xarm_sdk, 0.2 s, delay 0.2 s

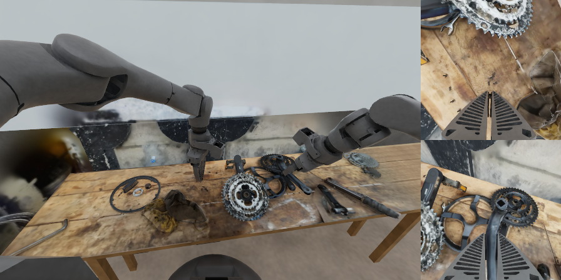R 314 -302 100, 50 15 -85, 43 -90 10, 22. L 325 71 50, 1 3 -100, -92 40 0, 5. Base. Camera -233 22 571, 86 0 -50, 0 -100 0
right.set_servo_cartesian([313.8, -302.0, 99.7, 173.6, -30.9, 29.1])
right.set_gripper_position(157)
left.set_servo_cartesian([325.4, 70.6, 50.1, 180.0, 2.1, -113.3])
left.set_gripper_position(32)
base.move(0.0, 0.0, 0.0)

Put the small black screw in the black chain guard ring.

right.set_servo_cartesian([346.2, -270.2, 106.0, 170.0, -31.7, 40.2])
right.set_gripper_position(0)
left.set_servo_cartesian([332.7, 106.1, 50.7, 179.9, 1.8, -113.4])
left.set_gripper_position(14)
base.move(0.0, -0.1, 0.0)
